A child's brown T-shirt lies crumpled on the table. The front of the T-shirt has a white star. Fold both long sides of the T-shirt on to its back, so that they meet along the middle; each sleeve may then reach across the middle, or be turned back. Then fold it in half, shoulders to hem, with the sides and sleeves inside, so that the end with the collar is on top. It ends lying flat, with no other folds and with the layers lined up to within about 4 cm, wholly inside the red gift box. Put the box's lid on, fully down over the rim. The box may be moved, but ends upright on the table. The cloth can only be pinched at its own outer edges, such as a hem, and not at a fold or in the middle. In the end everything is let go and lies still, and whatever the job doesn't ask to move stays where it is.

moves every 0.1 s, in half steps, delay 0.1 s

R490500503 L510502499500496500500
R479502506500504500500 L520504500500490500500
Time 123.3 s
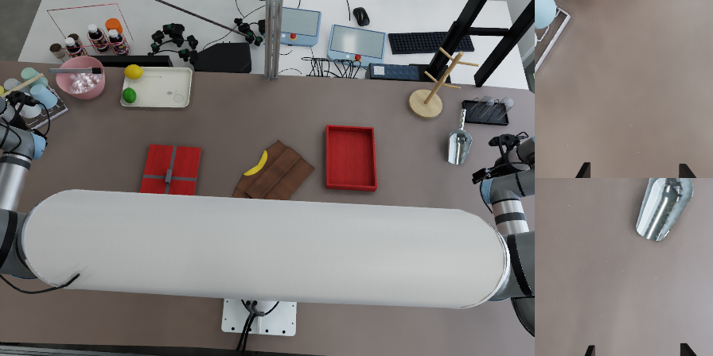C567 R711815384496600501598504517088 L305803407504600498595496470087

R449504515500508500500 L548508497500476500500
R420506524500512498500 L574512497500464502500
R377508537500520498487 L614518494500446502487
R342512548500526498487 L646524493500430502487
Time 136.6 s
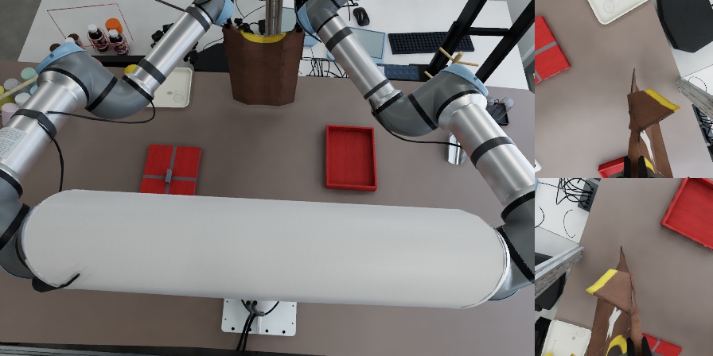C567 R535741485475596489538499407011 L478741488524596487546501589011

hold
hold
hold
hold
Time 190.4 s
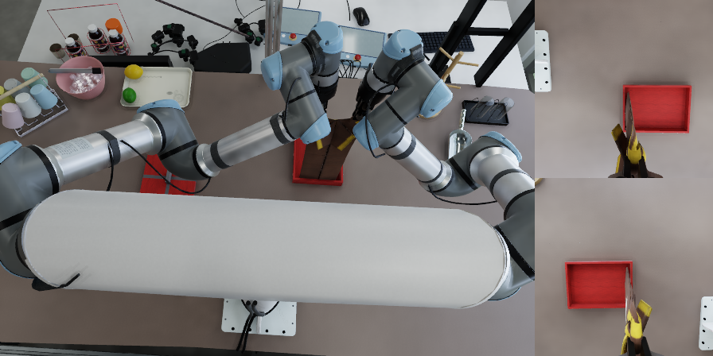C567 R578744404491600500495500400010 L551744405509600499505500600011

R502596596 L504594598
R505606612504500500490 L504604614504500502490
R506616622506500499490 L503612626506500501490
R509624626510500499490 L505620630510500501490
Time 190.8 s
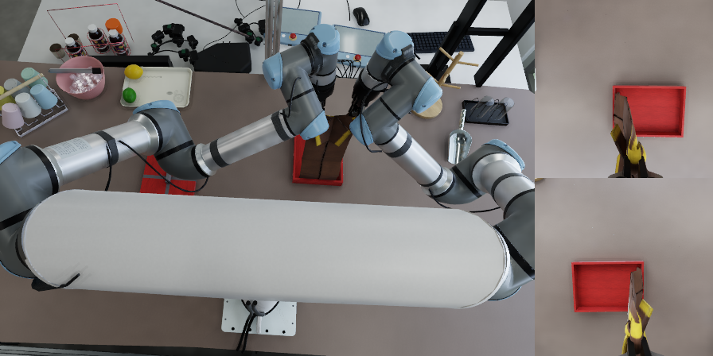C567 R578755416491600501495501400010 L552756417509600500505499600011

R509630628514500499490 L504626634514500501490
R511636628518500498490 L506630634520500498490
R511638626522500498490 L505634632524500498490
R510644618528500497490 L505638624528500497490
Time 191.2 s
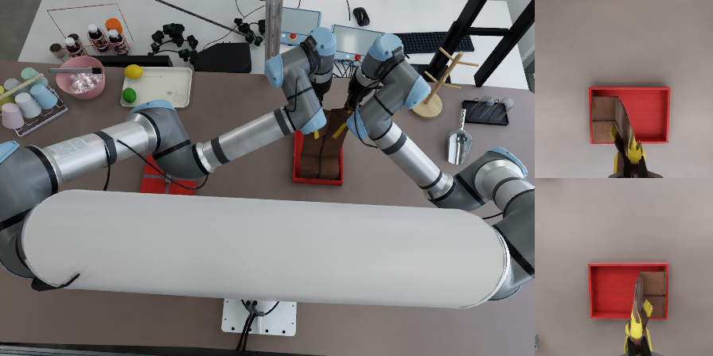C567 R579771432492599508495507400010 L553771432509599507505493600011

R509648612532500499490 L506644616532500499490
R509646594534500499490 L508644596534500499490
R508642578536500498490 L506642580536500498490
R506618556530500499490 L506616558530500499490
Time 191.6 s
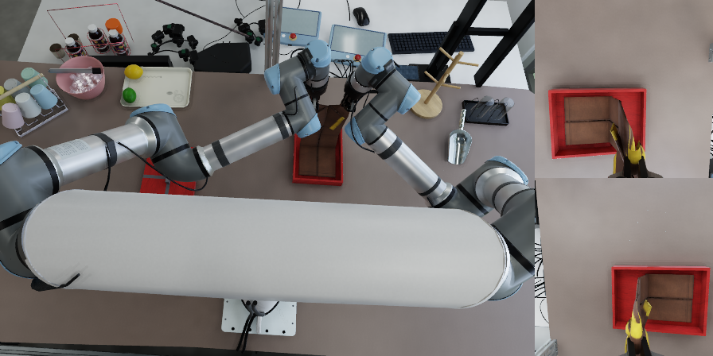C567 R580788445493598521495520402010 L553788446510598520505480598011

R504596538524500500490 L504594540524500500490
R502564522516500500490 L502562524516500500490
R501540512510500501490 L499538514510500499490
R501522506 L499522506
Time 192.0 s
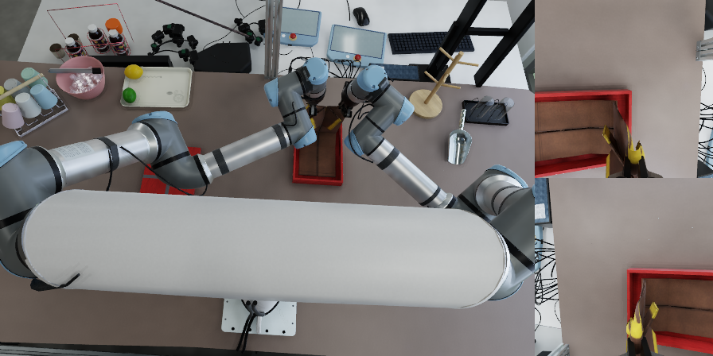C567 R581798449493595530495530405010 L554798450510595529505470595011

R498512502 L498512502
R498508500 L500506502
R498506500
R500504498
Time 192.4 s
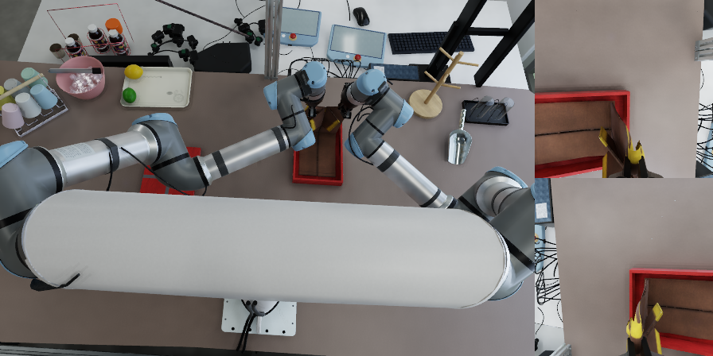C567 R581799450492595531495531405010 L554800451510595530505469595011

hold
hold
hold
hold
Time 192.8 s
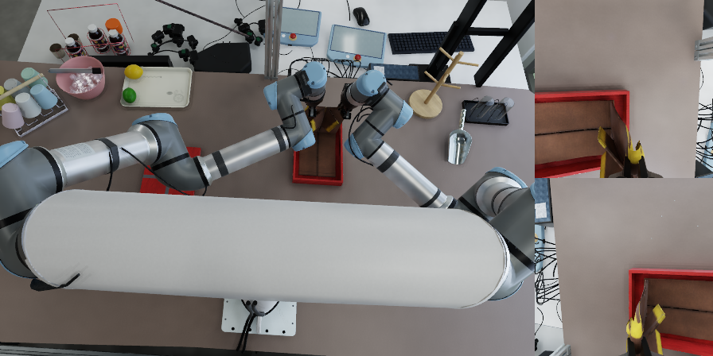C567 R581800449492595531495531405010 L554800451510595530505469595011

hold
hold
hold
hold
